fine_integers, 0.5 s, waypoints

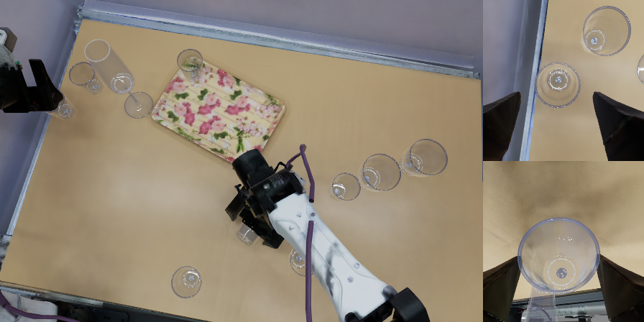R 263 -32 26, -8 3 -100, -47 -88 1, 83. L 470 489 119, 68 12 -73, 17 -99 0, 82. Camera 234 -11 757, 24 4 -97, 16 -99 0
26309,-3243,2613,-30324,7582,1296,8314,46952,48941,11875,-28533,-2399,-11302,8230

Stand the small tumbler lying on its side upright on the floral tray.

26337,-3236,4118,-30313,7574,1261,4038,46948,48922,11902,-28537,-2396,-11308,8312
